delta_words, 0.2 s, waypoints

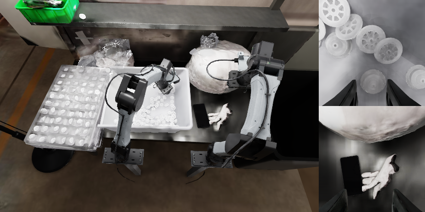R 333 595 442, 1 90 44, 100 1 -4, 46. L 48 868 583, 26 95 16, 55 -1 -83, 32. Camera 901, 0 88 48, 100 0 0

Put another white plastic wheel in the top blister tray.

R tipaway 0 L right 1 down 5 near 2 tipaway 0 open 1
